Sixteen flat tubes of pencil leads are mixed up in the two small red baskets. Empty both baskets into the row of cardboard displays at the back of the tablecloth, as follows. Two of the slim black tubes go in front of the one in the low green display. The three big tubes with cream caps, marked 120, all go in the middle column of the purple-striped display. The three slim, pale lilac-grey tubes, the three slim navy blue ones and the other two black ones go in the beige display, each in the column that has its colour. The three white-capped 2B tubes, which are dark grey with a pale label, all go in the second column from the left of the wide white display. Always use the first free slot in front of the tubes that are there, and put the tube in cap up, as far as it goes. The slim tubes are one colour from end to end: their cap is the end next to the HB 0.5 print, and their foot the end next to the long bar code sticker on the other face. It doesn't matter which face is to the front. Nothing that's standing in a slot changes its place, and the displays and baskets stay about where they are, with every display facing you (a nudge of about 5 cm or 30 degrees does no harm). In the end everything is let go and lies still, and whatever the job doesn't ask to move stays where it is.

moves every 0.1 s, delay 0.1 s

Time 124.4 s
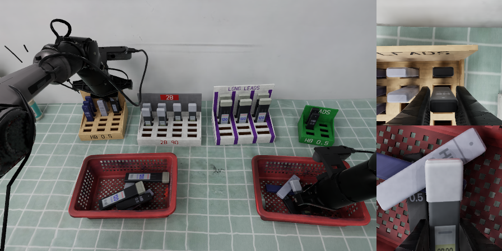C547 R558634314472594518594524524022 L443616387496590543600503503017

R503460500 L501511501
R503454503 L501508501
R501453503501501500490 L501505500
R501464502 L501504499
R501474501 L501503499
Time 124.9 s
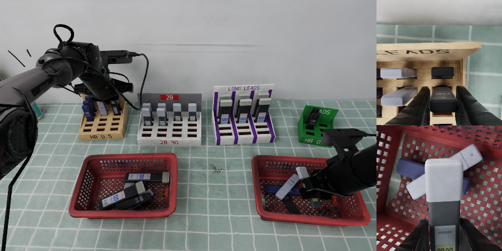C547 R558620314471594518594525523022 L443619387496590544600503503017

R502485500 L501502500
R502490501 L501502500
R502492501 L501502500
R502493502
R502493502
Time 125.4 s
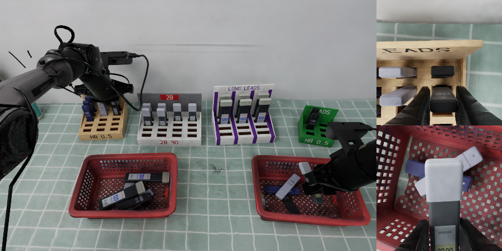C547 R558617314471594518594525523022 L443620387496590543600503503017

R502493503
R502494502
R501497501
hold
hold
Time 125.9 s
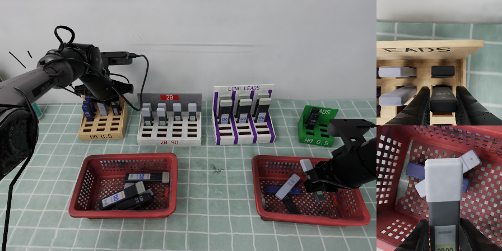C547 R558615315471594519594524523022 L443620387496590543600503503017

hold
R499499502501497497490 L500501500
R498498504502494495490 L500503500
R496494517506484483490 L500508500
R494491528510476472490 L500512500
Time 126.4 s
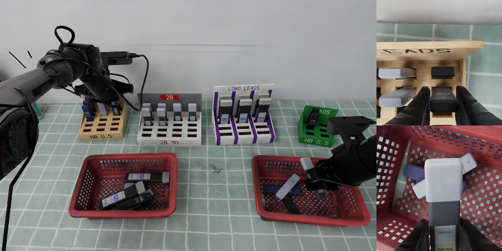C547 R559615315473594519594522525022 L443620387496590543600503503017

R484486545519472465490 L500511499500499499490
R474484557526470463490 L500508499500498498490
R457482560530471470490 L500504499
R443482557531471477490
R430486543528471486490 L501501499499499499514
